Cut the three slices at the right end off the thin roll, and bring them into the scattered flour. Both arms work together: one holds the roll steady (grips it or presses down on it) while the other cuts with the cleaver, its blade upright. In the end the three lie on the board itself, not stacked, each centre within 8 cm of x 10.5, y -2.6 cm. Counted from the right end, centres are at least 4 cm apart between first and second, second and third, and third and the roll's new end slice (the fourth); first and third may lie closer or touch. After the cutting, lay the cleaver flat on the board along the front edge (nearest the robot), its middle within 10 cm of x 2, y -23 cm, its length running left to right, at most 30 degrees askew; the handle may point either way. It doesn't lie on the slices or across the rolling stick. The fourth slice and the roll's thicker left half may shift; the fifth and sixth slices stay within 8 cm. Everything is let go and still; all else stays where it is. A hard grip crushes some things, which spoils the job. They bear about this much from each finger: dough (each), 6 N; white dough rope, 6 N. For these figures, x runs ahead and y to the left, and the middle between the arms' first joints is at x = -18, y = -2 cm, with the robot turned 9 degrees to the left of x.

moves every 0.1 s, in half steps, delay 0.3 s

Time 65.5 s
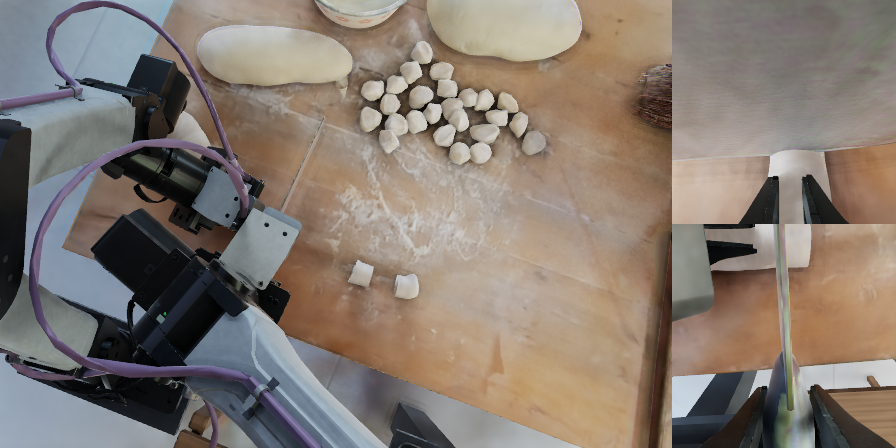C582 R479670254501599512590505457022 L482686276570564467457500410011

R498518501 L495514496
R498520501 L495514496
R498518501 L495514496
R498514501 L495514496
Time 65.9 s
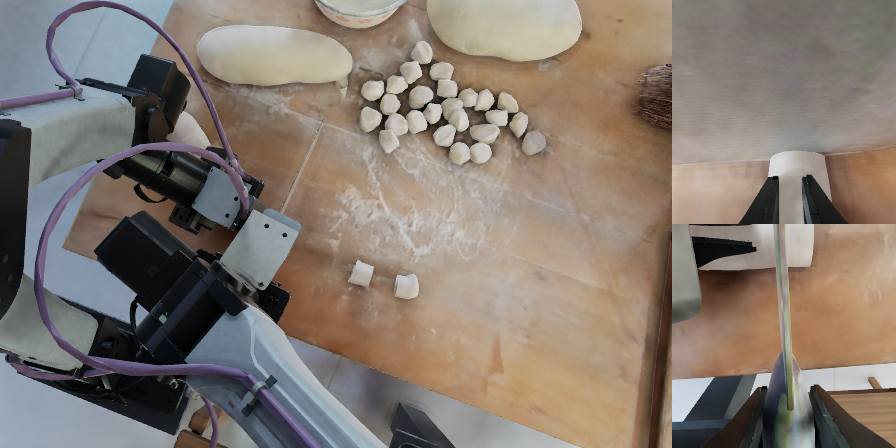C582 R478672254501599512590505457022 L482686276570564467457500410011

R498510501 L495514496499502506500
R501510497 L495514496
R501510497 L495514496499502506500
R501510497 L495514496499502506500
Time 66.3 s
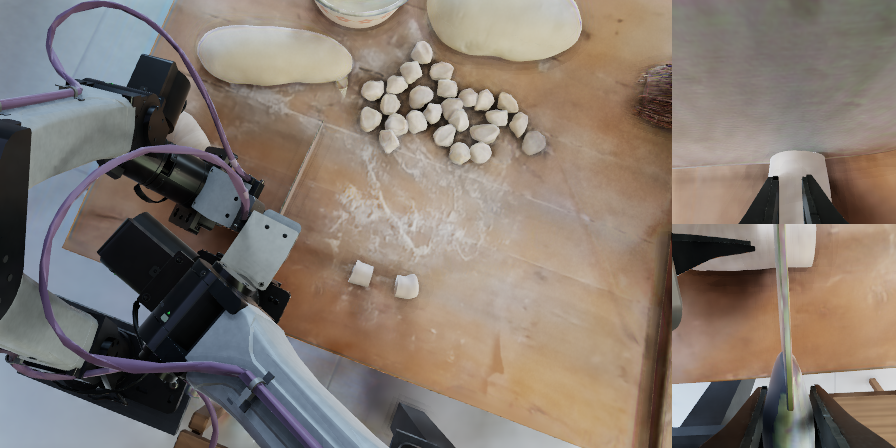C582 R478673254501599513590505457022 L482686276570564467457500410011

R501508497 L495514496499502506500
R501508497 L495514496499502506500
R502506496 L495514496499502506500
R502504496 L495514496500502507500
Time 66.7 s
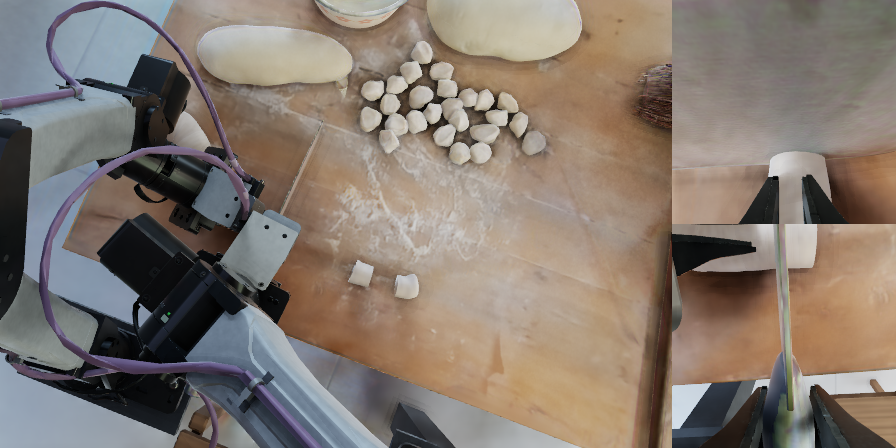C582 R478674254501599513590505457022 L482686276570563467457500410011

R501502497 L495514496500502507500
L495514496500502507500
L495514496501502506500
L495514496501502506500
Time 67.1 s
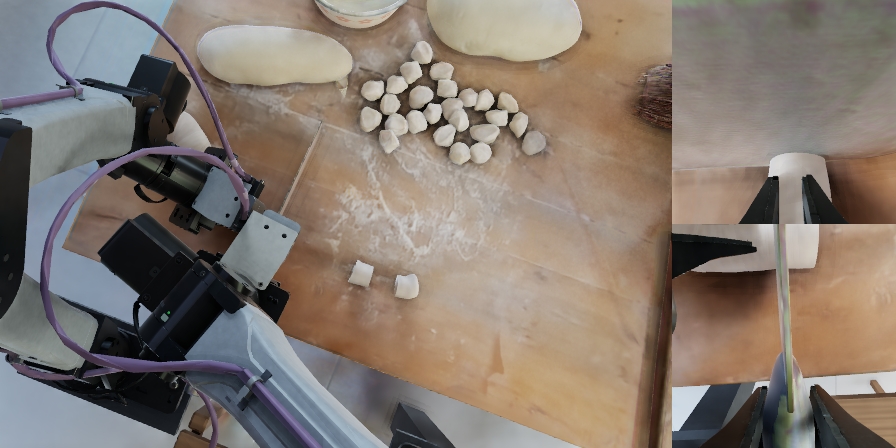C582 R478674254501599513590505457022 L482686276570563467457500410011

L495514496501502506500
L495514496501502506500
R499504498 L495514496501502506500
R499508498 L495514496500502507500
R501506497 L495514496500502507500
R501504497 L495514496501502506500
R507500493 L495514496500502507500
R514496492 L495514496501502506500
R522496486 L495514496501502506500
R529494482 L495514496500502507500
R540492478 L495514496500502507500
R546490476 L495514496500502507500
R545488477497502495490 L495514496500502507500
R546488476496504493490 L495514496500502507500
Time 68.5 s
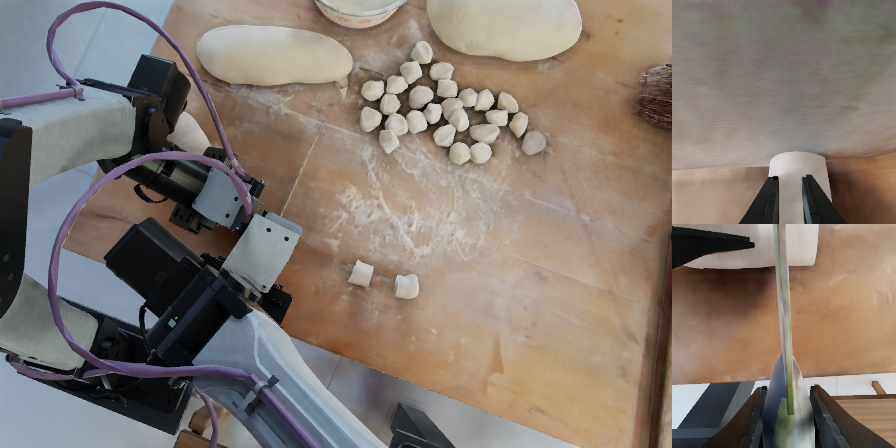C582 R479675253498599514591507458022 L482686276570563467457500410011

R550488474496504490490 L493514497500502507500
R556488473495504489490 L493514497500502507500
R556488473494504487490 L493514497500502507500
R559486470493506485490 L493514497500502507500
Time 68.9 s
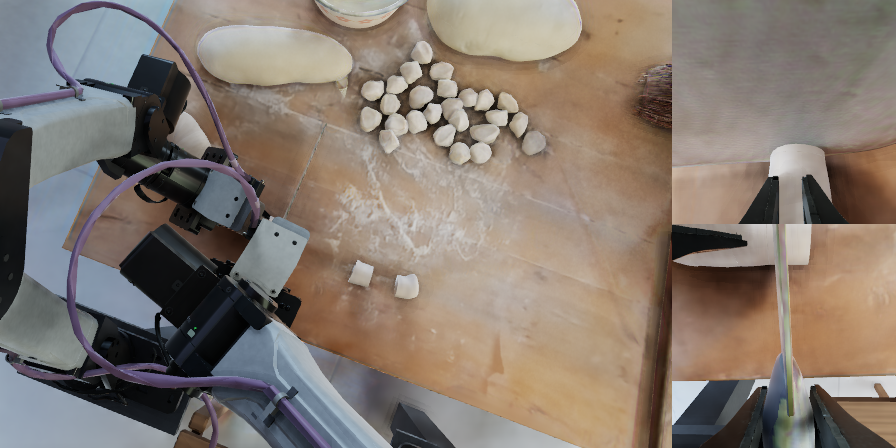C582 R480675252495599515591511459022 L482686276570563467457500410011

R563486468493506485490 L493514497500502507500
R568486465492506484490 L493514497500502507500
R568486465492508484490 L493514497500502507500
R564486467491508482490 L493514497500502507500
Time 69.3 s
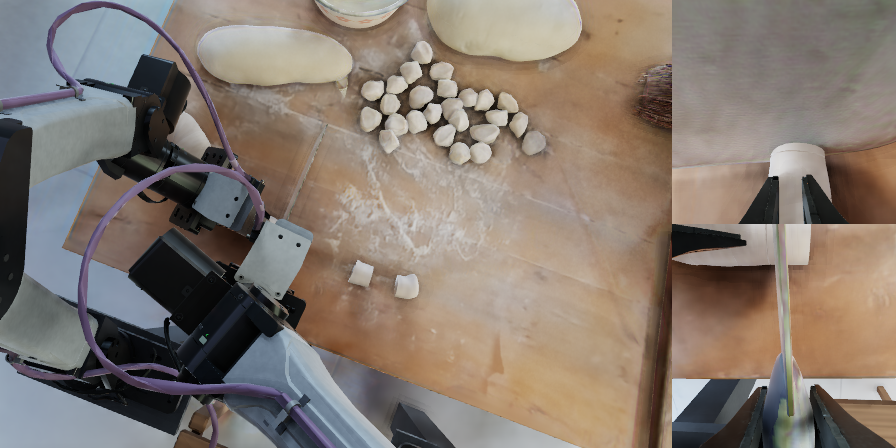C582 R481675252493598516591513460022 L482686276570563467457500410011

R564488470490508480490 L493514497500502507500
R562488471490508480490 L493514497500502507500
R562488471490508480490 L493514497500502507500
R561488469490508480490 L493514497500502507500
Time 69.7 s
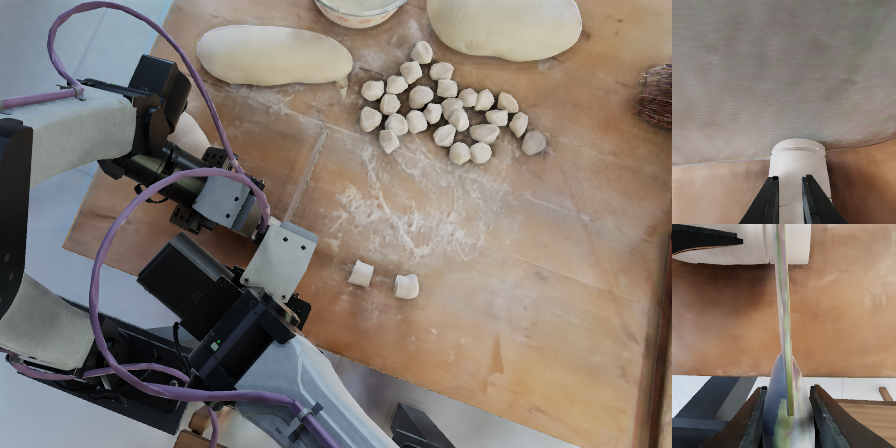C582 R481675252492598517591514461022 L482686275570563467457500410011

R559490470492508479490 L493514497500502507500
R544492480494504483490 L493512497500502507500
R510490501 L493512497500502507500
R487490513508498505490 L493512497500502507500
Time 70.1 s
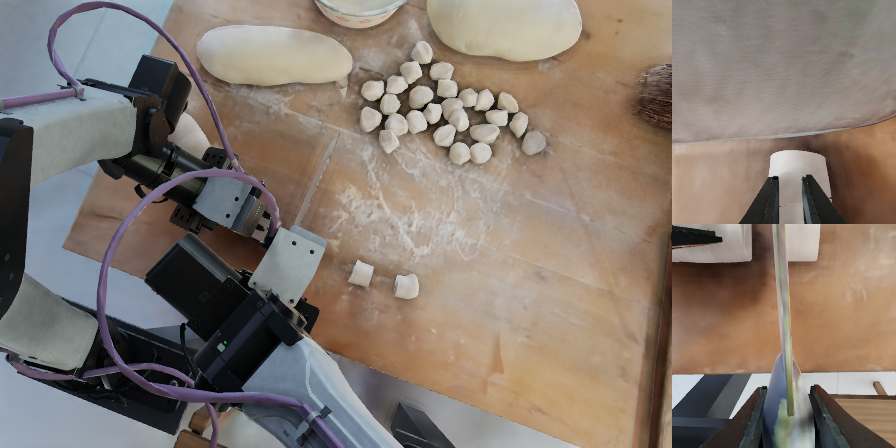C582 R486675249496599513590509458022 L482686275570563466457500410011

R478490518510498508490 L493512497500502507500
R477492519510498508490 L493512497500502507500
R478492518510498508490 L493512497500502507500
R480492517507498507490 L493512497500502507500
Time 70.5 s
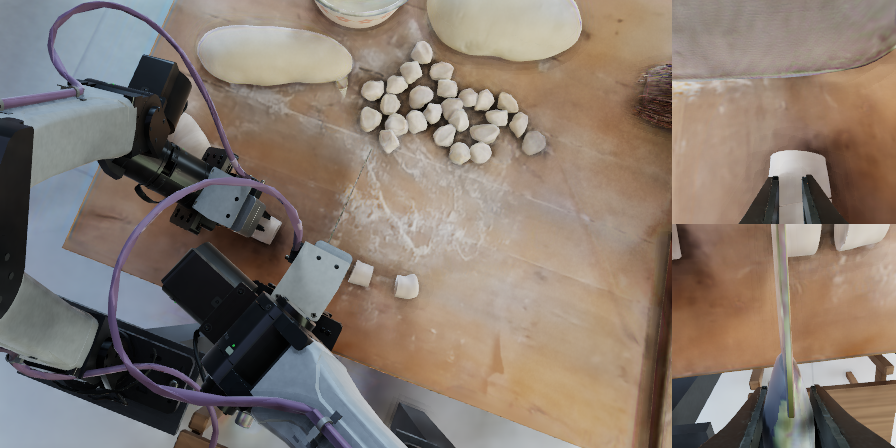C582 R492675245505600508590499456022 L482686275570563466457500410011

R485492514506498506490 L493512497500502507500
R489492509503498505490 L493512497500502507500
R493496504 L493512497500502507500
R497498502 L493512497500502507500
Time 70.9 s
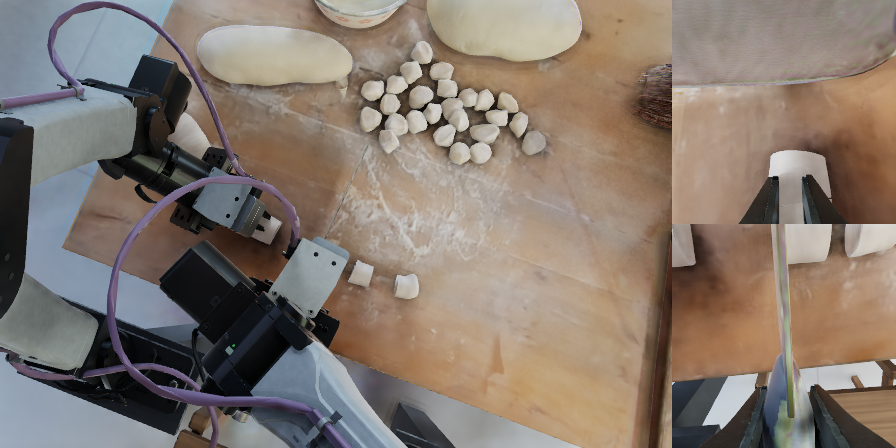C582 R491674247503599511590502456022 L482686275570563466457500410011

L493512497500502507500
L493512497500502507500
L493512497500502507500
R496478500499498498490 L493498497500502507500
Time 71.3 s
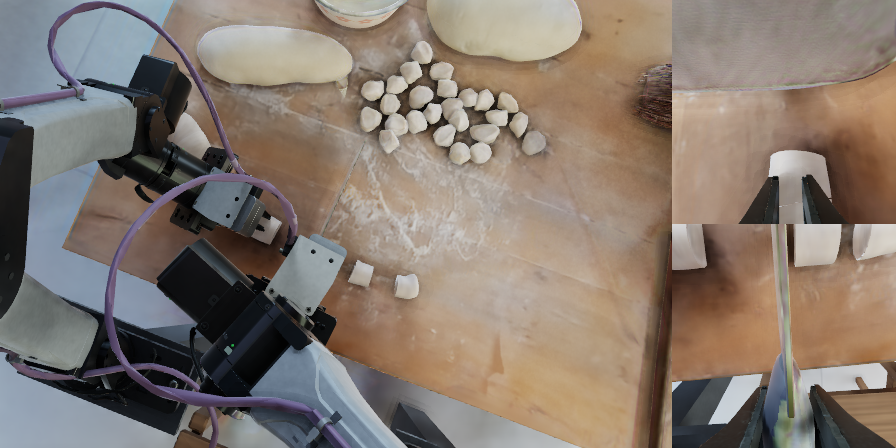C582 R490674248502599512590504456022 L482686275570563466456500410011

R492456503 L495482496500502507500
R505434504497490495490 L492464498500502507500
R525428499494482490490 L488448500500502507500
R552438489492470486490 L480434505499496506500
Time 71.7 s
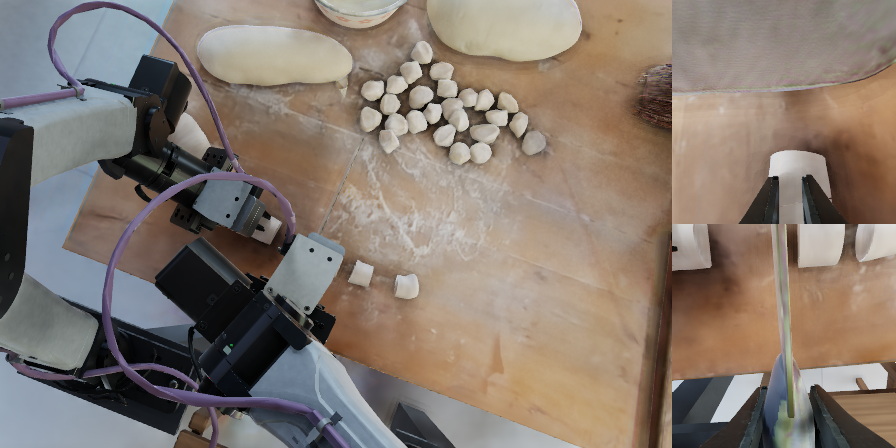C582 R489672249501599513590504457022 L482686275570563466456500410011

R570452485491462485490 L474422511497494502500
R582474485491452485490 L472414515496482500500
R579490487493446488490 L473412517493474500500
R574502487494442490490 L478412514491464501500
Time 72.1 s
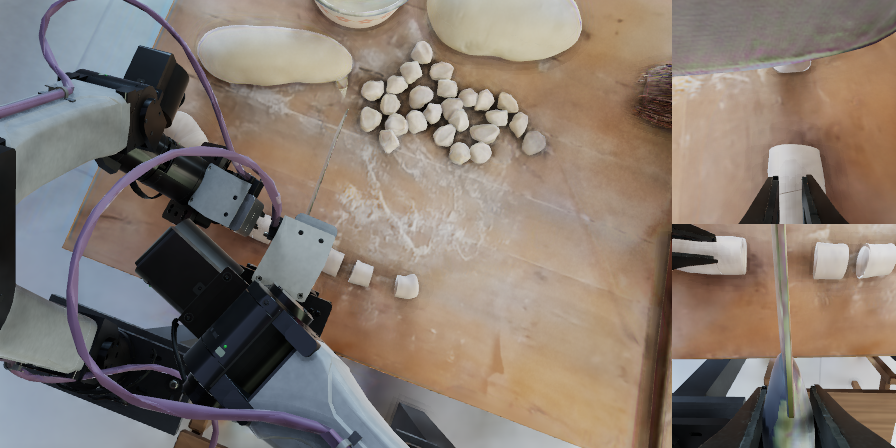C582 R490660251499599515594506465022 L480683276566568467455499411011

R570512485492438491490 L481412514489458502500
R567514487490438492490 L483414518488452503500
R561512488490436495490 L485414521488448503500
R558512488489436497490 L484414524488448503500
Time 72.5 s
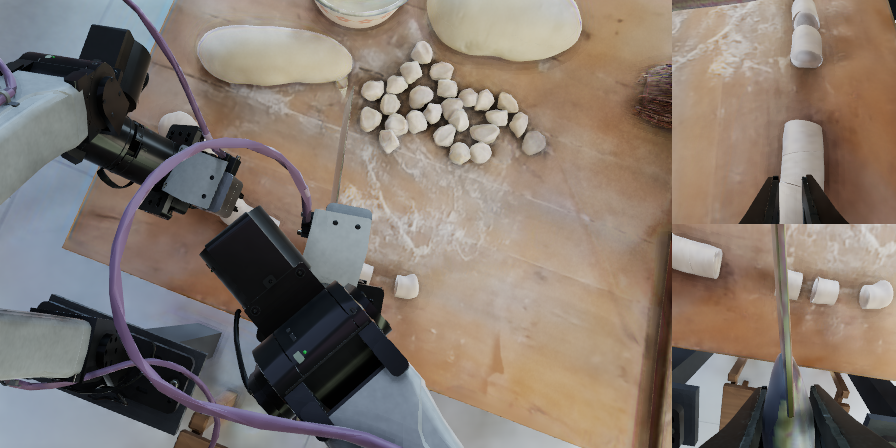C582 R502655251500599516599502486022 L475674280567570476466499406011

R554512485490434499490 L484416524488446503500
R550514474489434502490 L489434516490460499500
R543514464489434502490 L496452505491474496500
R537516454488434503490 L502468499491486494500
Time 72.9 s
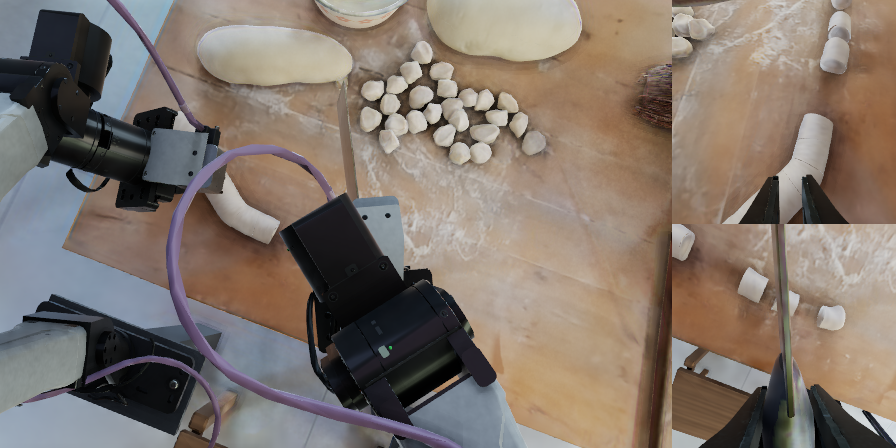C582 R514654252500599515599498513022 L471664284567574490488497401011

R531516448488434503490 L504470500496490493500
R529518444489434505490 L506470501500494493500
R528518443487434506490 L506470501500494493500
R525518445487438506490 L507472503502496492500
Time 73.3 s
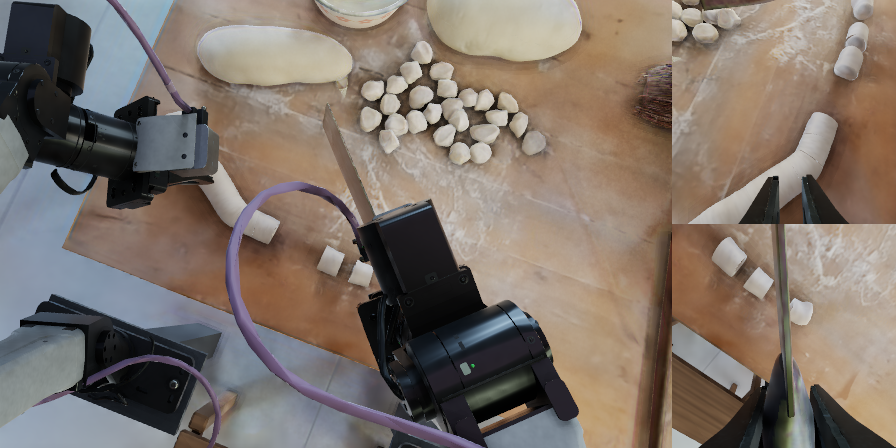C582 R524653250498599515592496539022 L470661285566575495500493400011

R519518451488444507490 L506478501502498492500
R509520454486450508490 L507486500500500493500
R497520464486464511490 L506492499
R493520469486470511490 L504496500
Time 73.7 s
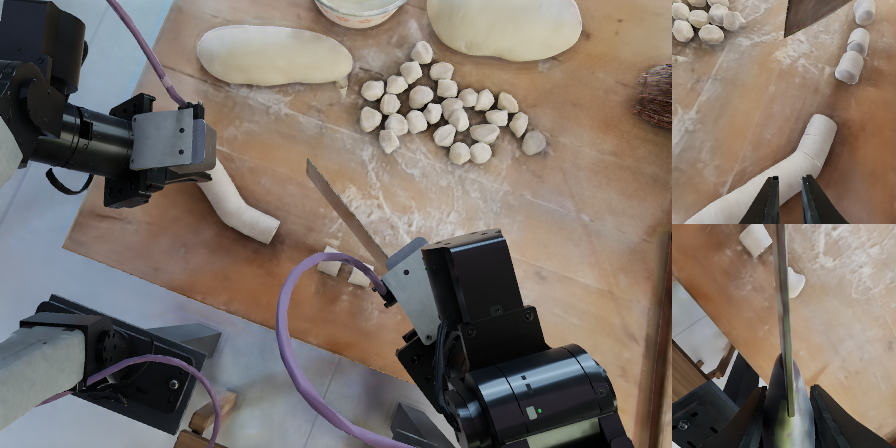C582 R532652244497599514578494563022 L470659285566575497503493400011

R491520470487474513490
R493520469487476513490
R493518469487478513490
R491518470487478513490
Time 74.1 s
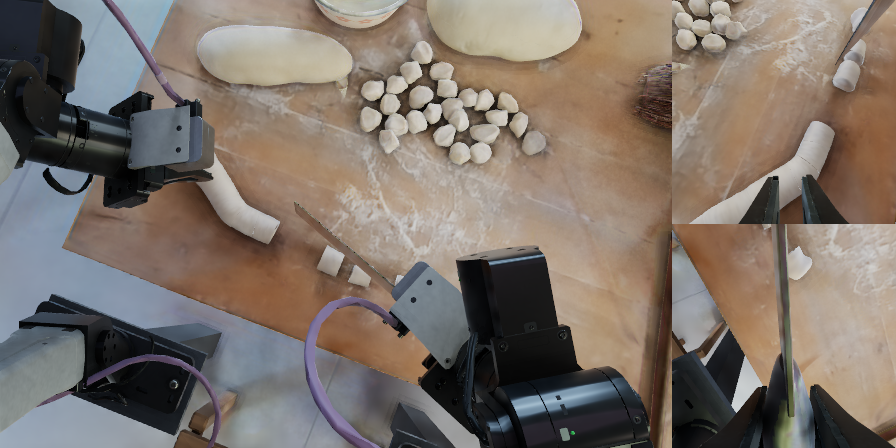C582 R535652240496599512566493575022 L470657285568573497503492400011

R491520470487478513490
R486520473485482514490
R481520477486488516490
R476520480486492516490
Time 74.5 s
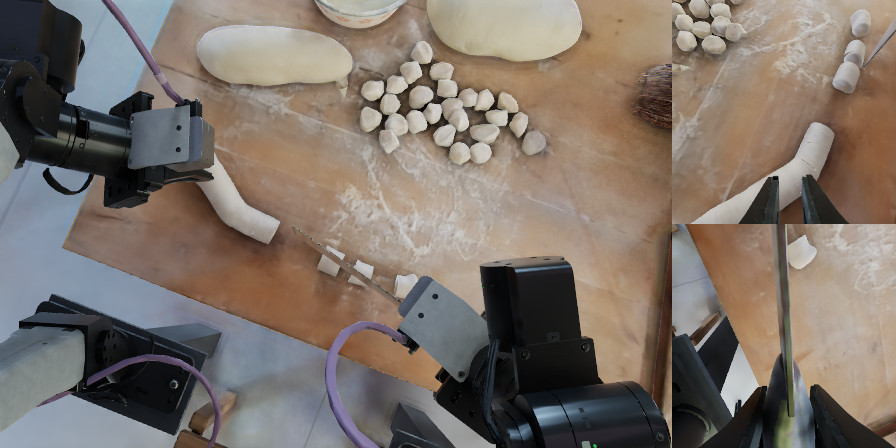C582 R538652239496599512559492581022 L471657285569573497503492400011

R475520482486496516490
R475520482486498516490
R475520482486498516490
R479516485488498515490
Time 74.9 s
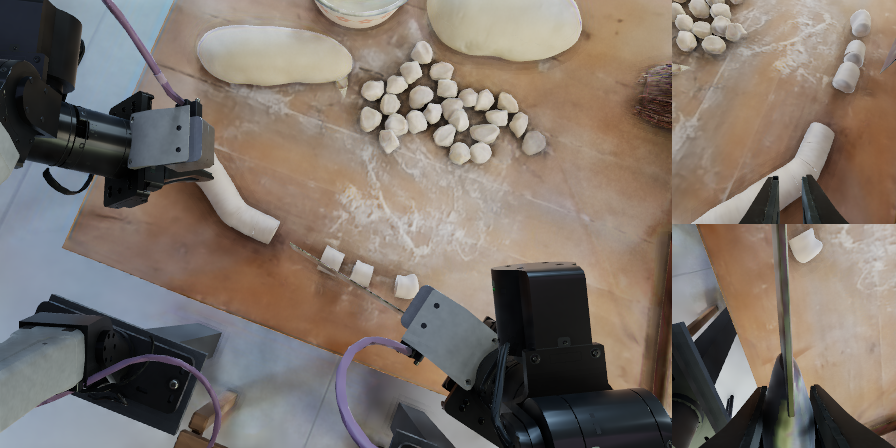C582 R539652238496599511554492584022 L471657285569573497503492400011

R482512490490500511490
R487506494494500509490
R492504498
R496502498
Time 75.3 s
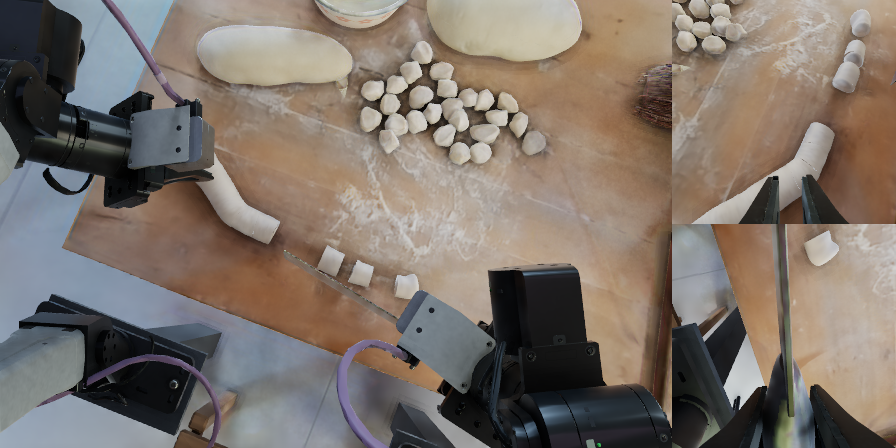C582 R537654236492599507553499585022 L471657285569573497503493400011

R500500500
hold
hold
hold
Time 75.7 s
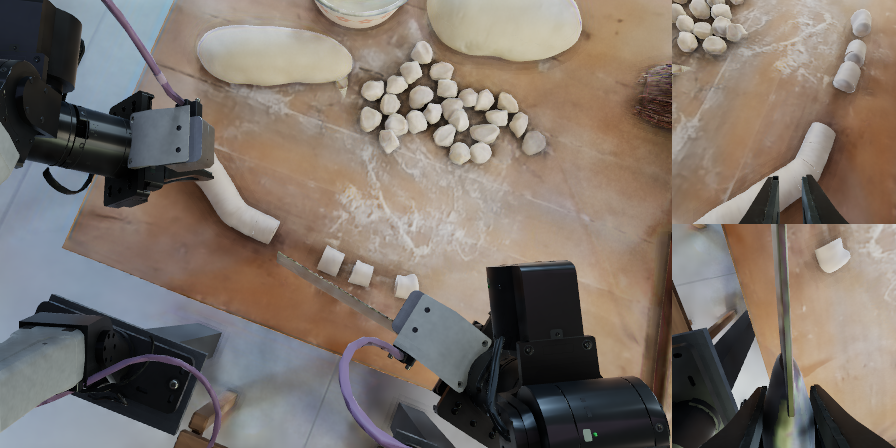C582 R536654235489599506553501585022 L471657285569573497503493400011

hold
R502518496495504496490
R503538489489510493490
R502554487489510493490
R503560493493510493490
R504556502500506493490
R506552510506504494490
